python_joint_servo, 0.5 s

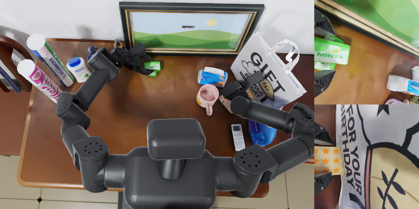R joints -62 -62 100 -112 -130 -40 -77, 425 -389 44, 25 -46 -85, -87 -49 0, 54. L joints -48 33 -54 -71 16 24 -53, 559 95 56, 18 -67 -72, -97 -26 0, 68. Camera -47 36 1352, 29 1 -96, 4 -100 0
right.servo_j([-1.083, -1.076, 1.739, -1.951, -2.269, -0.692, -1.346])
right.gripper.move(0.054)
left.servo_j([-0.837, 0.573, -0.944, -1.247, 0.278, 0.425, -0.929])
left.gripper.move(0.068)

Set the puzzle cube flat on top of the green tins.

right.servo_j([-1.215, -1.124, 1.809, -2.078, -2.268, -0.686, -1.418])
right.gripper.move(0.040)
left.servo_j([-0.613, 0.884, -0.826, -1.686, 0.462, 0.356, -0.914])
left.gripper.move(0.091)
